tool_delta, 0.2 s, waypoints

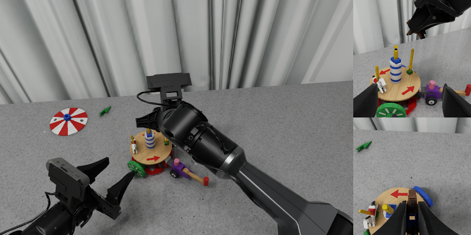R -32 460 408, -24 71 67, 97 10 24, 11. L -132 484 274, 55 18 82, 83 -2 -55, 61. Camera 654, 0 75 66, 100 0 0

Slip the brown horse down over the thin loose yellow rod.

R498511518489509500489 L500500504500501502499
